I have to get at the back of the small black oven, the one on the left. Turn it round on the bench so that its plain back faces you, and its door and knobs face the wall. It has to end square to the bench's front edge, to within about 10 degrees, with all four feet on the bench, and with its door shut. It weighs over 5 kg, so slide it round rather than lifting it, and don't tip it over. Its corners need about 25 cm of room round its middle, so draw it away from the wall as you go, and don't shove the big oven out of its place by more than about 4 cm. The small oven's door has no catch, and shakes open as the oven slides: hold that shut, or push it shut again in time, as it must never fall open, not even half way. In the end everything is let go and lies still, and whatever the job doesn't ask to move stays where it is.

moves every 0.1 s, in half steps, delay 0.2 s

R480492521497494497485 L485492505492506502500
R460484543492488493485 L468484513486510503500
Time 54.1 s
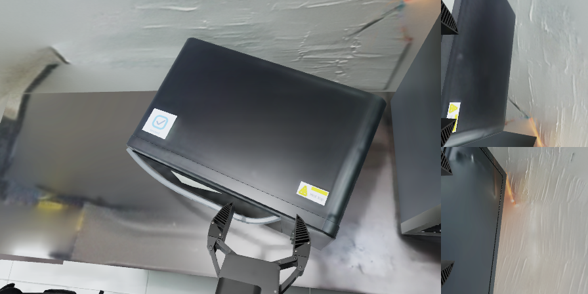C568 R631605270480528594598502520094e621578132 L491637279522528594597501477095e468587143

R448474552492482490488e621480539 L459474519487514507500e409478522
R468480533496488491494e586472529 L474482512491510504500e411474523
R467490530494488491484 L475486509491510506493
R458488542492486490485 L468488511487512505493
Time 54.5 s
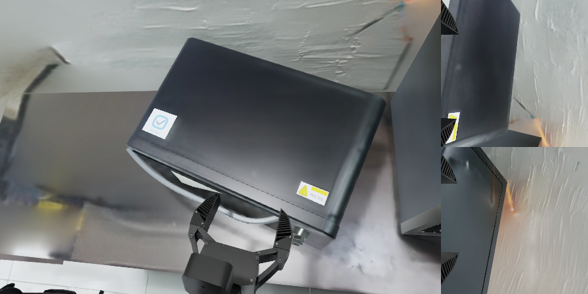C568 R624601277474532591596498529080e635577138 L486634281527535589596501470095e459585145

R447478550495482485488 L461480517488514509494e435482530
R466484532498490490495 L472482514493508508500e448482525
R466488530497490488484 L472488512491510508500
R454490541495488485485e589470600 L466492513487514507500
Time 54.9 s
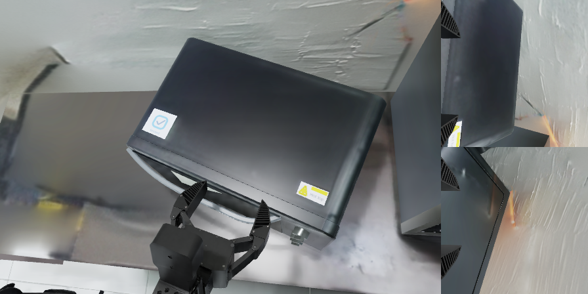C568 R615600286468540586592493537065e656573154 L479632283534545583593500462088e446582151

R445484547494484483488e592460625 L457484519488514509500
R467492530496490489495 L468490515491508506500
R465492528497492486485 L468490515493508508500
R449496531494490481486 L464494514490512508500e450478542
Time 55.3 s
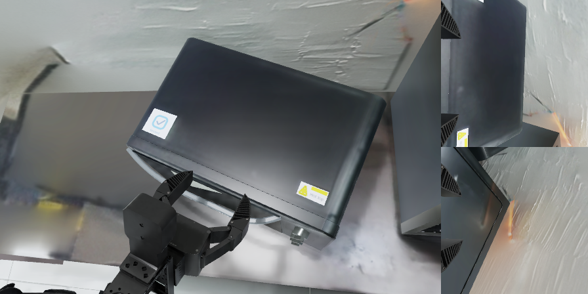C568 R606598293466547582588486545050e669567174 L473630286539553575589499455088e437579158

R436492536493484479490 L455492520488514511500e443472551
R464492524497492486500 L470496513491510506500
R461496521499494486487 L468496513493510508495
R445504522496492480488 L464500514488514509495
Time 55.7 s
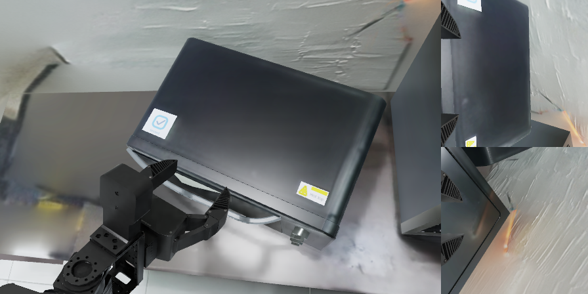C568 R597597298466553577583478551039e675561195 L468629288542560569585500448088e430577165

R432504525495488477491 L455498520488514509500
R436506526495490477486 L455498520488514511500
R434510525495490475488 L453502518488516511500
R439512521495490477492 L457502519490516510500
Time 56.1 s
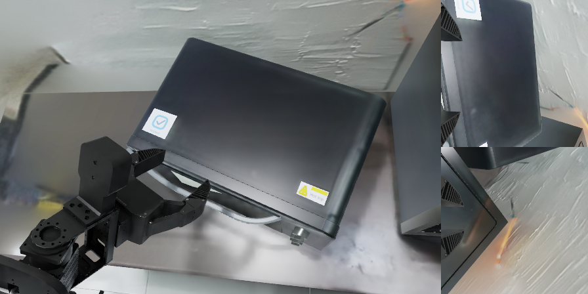C568 R585599303471562573576468557026e673552219 L461629291545568558579500439084e423573173

R439516519495490477489 L455506520488514513500
R439520519495492475491 L455506518488516513500
R445518518495492477494 L459506517490514510500
R447522518493490475495 L457510519490516510500
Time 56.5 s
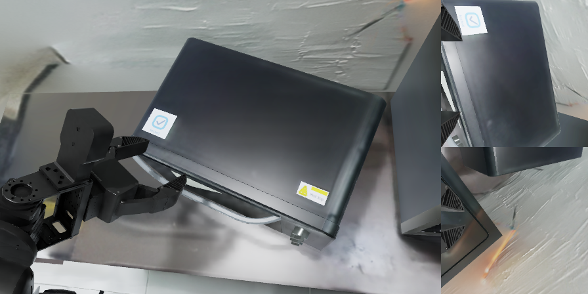C568 R572602307478569569565458564012e661543244 L452630295546576546570500429084e417569184

R445528518492490473500 L456512522490520512500
R454522514495492478500 L461510519492514510500
R457528511491490477494 L459512519492516512500
R453538512488488472495 L449518521491522514500
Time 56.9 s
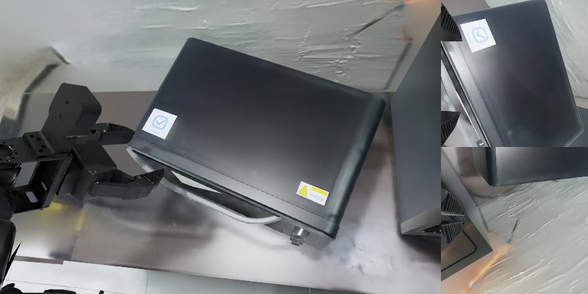C568 R561607309485576564552451570005e643536260 L444632298545582535561500421084e414566194

R467526509492492481500 L465514516492514510500
R477536505493492485500 L468516515494512510500
R476554503490490480500 L463518518494518511500
R476558501488490480500 L463518518494516510500
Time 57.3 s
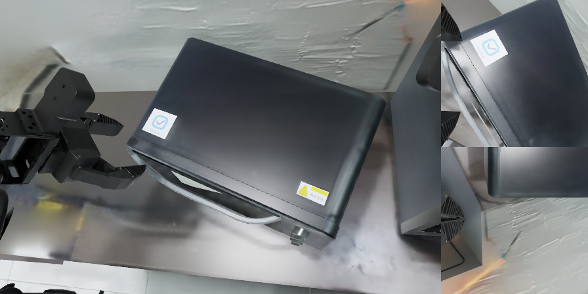C568 R552616311494582556537449578000e626534269 L435635302541588523549501413084e412564204

R484558503491494486500 L470518513494512510500
R489560504492494490500 L475518509495510507500
R491558498492494490500 L481514508497510505500
R494544499494496491500 L483512506497508505500
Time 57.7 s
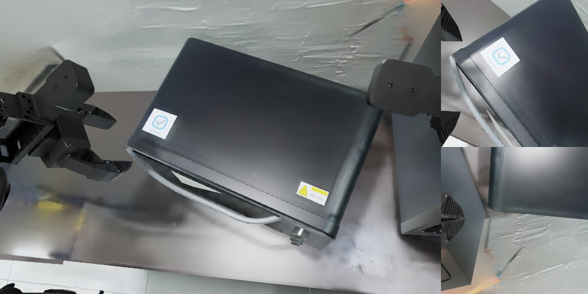C568 R549626311499586551528452583000e617536272 L430638304538591517541500409083e411564209

R496532501494498493500 L489508504499506504500
R498526502497498495500 L491508504
R498522500 L493508504498504502500
R500522498495498497500e495528507 L493508504
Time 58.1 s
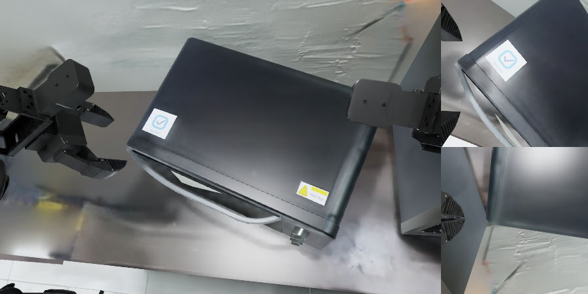C568 R548633311502588548523453585000e612540275 L427640306536592515537501407083e411564213

R498518500e495530507 L495506503498504502500
R494514499 L494504501
R496512501500498498500 L496504501
R498512502 L496504501498502502500
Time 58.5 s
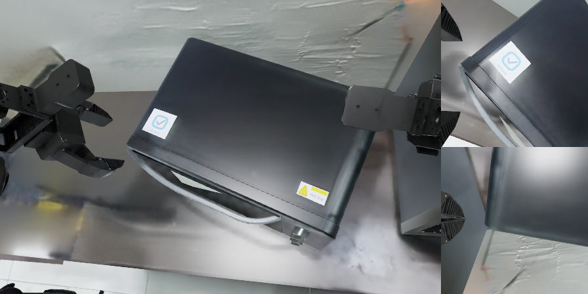C568 R547637311503589546522454586000e610544276 L426641306535593513535501406083e411564214

R500514498498500498500 L496506501
R500512498 L498504502
R500506500
Re500512502
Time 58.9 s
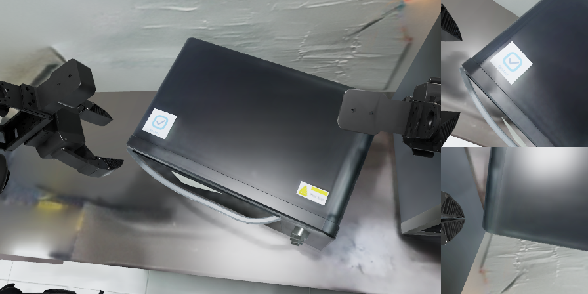C568 R547639311503589545521455587000e609546276 L425642306534593513534500406083e412564215

Re500512502
hold
hold
hold
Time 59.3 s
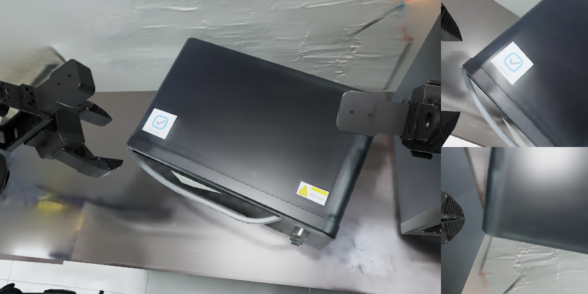C568 R547639311503589545521455587000e609548277 L425642306534593513534500406083e412564215

R502526500 L499530496
R501554496 L500562492
R503568487 L501576485
R502568489 L504574489
R501570496 L505574495
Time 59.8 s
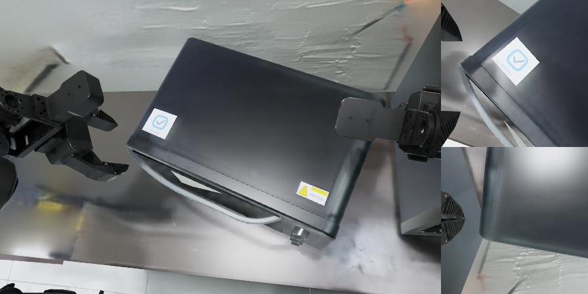C568 R547647311503589546521455587000e609553277 L425652306534593513534501406083e412564217

R501570496e494564501 L505574495
R493562497e490562500 L512570499
R485558499 L518564506
R479528507500498502500 L526542498496504499500
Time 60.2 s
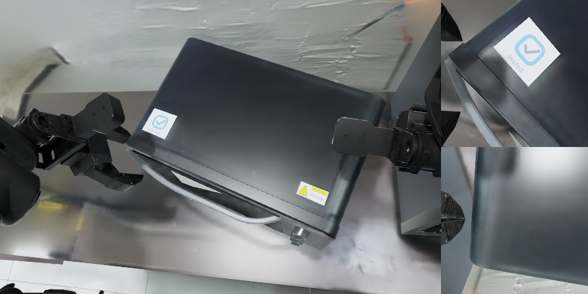C568 R547660311504589546521454587000e608562278 L427666306534593513534501406083e412566222

R475508509 L528522486495506497500
R474496514503498503500e491520498 L533514481495506495500
R474490512506498507500e500522498 L540514475492506493500
R464482514508500510500 L545512472490508492500
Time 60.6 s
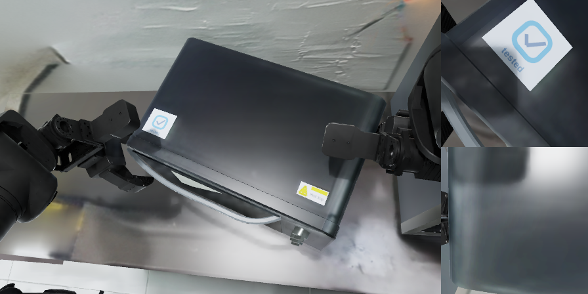C568 R545664312504589545519455587000e605567278 L429671306533593512533501406085e413567226

R458472515508500510500 L552512468490512490500
R458470515508498510500 L552510464490510490500
R459470517508496510500 L549508463492506490495
R458474521508494510500e500508500 L549508461492504490504
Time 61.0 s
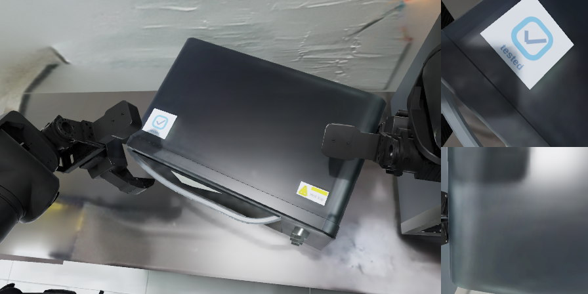C568 R545664312503589546520454587000e606569277 L429672306533594512534500406089e413567226

R456478526506494511500e500510498 L550506458492506490500
R456478526507494513500 L550506458492506490500
R445474530510494516500 L548504457492506490500
R440472535512494516500e494502499 L548504459492504490500
